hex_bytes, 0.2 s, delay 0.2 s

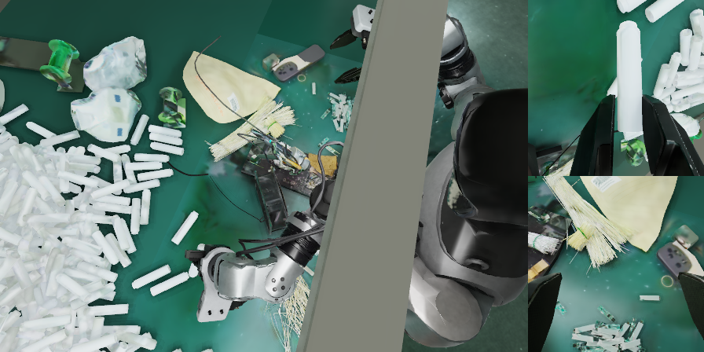R 154 529 433, -78 62 -3, -2 2 100, 82. L -120 601 46, -50 83 24, -86 -51 -4, 18. Camera 705, 0 95 33, 100 0 0

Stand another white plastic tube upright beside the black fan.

80080080080080080000080B7207ED7C469D3E4DA2
